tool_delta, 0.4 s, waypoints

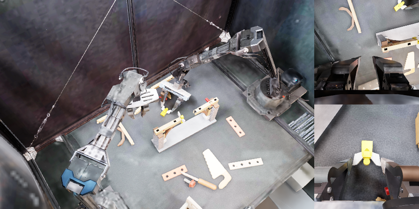R 52 1199 707, -34 77 -54, -83 2 55, 48. L -70 937 518, 0 100 -1, 96 1 28, 23. Camera 1215, 0 86 52, 100 0 0

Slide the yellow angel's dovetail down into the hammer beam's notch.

R534478466496494451457 L500500500500500500501
